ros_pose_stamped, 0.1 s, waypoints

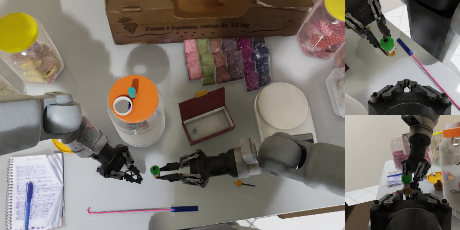R 245 59 114, 7 97 -23, 97 -12 -20, 17. L 249 117 55, -43 -47 -77, -74 68 0, 12. Camera 100 53 980, 32 -6 -95, -17 -99 0
right_pose: {position: {x: 0.2455, y: 0.0594, z: 0.1136}, orientation: {x: -0.627, y: -0.473, z: -0.406, w: 0.468}}
right_gripper: {position: 0.0169}
left_pose: {position: {x: 0.2492, y: 0.1165, z: 0.0551}, orientation: {x: 0.378, y: -0.860, z: 0.139, w: 0.312}}
left_gripper: {position: 0.0120}

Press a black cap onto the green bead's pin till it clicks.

right_pose: {position: {x: 0.2453, y: 0.0589, z: 0.1135}, orientation: {x: -0.631, y: -0.469, z: -0.401, w: 0.470}}
right_gripper: {position: 0.0025}
left_pose: {position: {x: 0.2475, y: 0.1164, z: 0.0565}, orientation: {x: 0.381, y: -0.858, z: 0.137, w: 0.315}}
left_gripper: {position: 0.0036}
